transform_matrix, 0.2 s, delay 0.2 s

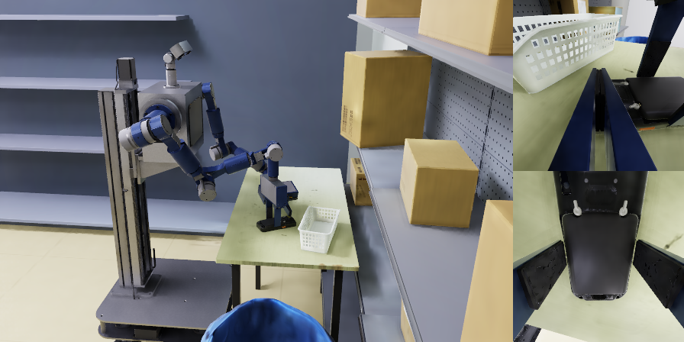R 411 -87 32, 2 1 -100, 49 -87 0, 66. L 472 -40 47, 41 -87 -29, -90 -43 0, 0. Camera 519 -1776 857, -10 93 -34, 99 10 0
right matrix: 0.870 0.493 0.016 0.411 0.493 -0.870 0.005 -0.087 0.017 0.003 -1.000 0.032; gripper: 0.066
left matrix: 0.126 -0.904 0.409 0.472 -0.262 -0.428 -0.865 -0.040 0.957 0.002 -0.290 0.047; gripper: 0.000

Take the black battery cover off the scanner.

right matrix: 0.867 0.492 0.072 0.410 0.491 -0.870 0.041 -0.087 0.083 0.000 -0.997 0.041; gripper: 0.052
left matrix: 0.131 -0.906 0.404 0.473 -0.271 -0.424 -0.864 -0.041 0.954 0.004 -0.301 0.050
